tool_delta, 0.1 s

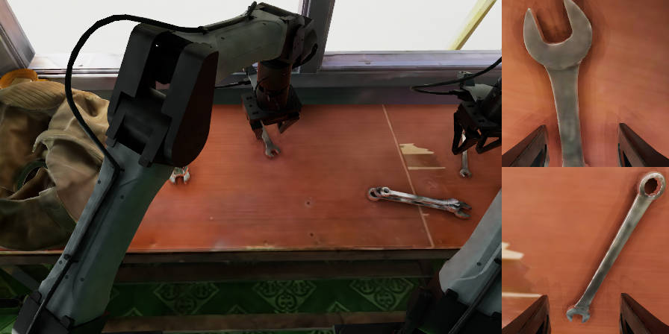R 434 516 446, -4 100 -4, 100 4 8, 47. L 46 535 502, 0 100 9, 95 -3 30, 47. Camera 554, 1 80 60, 100 -2 0

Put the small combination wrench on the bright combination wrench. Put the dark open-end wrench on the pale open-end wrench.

R512513504497503520501 L500495512504500498501
